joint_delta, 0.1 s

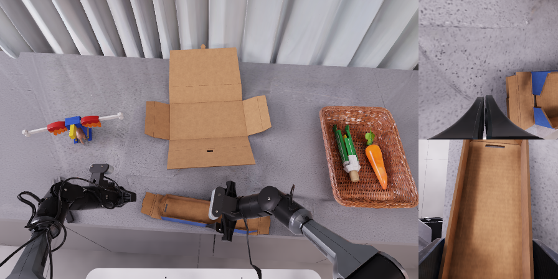R joints 34 91 -47 58 38 -95, 221 -13 27, 6 67 -74, 100 -10 0, 70. L joints 11 78 -42 -44 57 39, 262 215 43, 29 -52 -80, -18 -86 49, 0. Camera -3 -10 854, 49 0 -87, 1 -100 0

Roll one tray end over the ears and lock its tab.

R504496502501500503499 L501509498491507503500
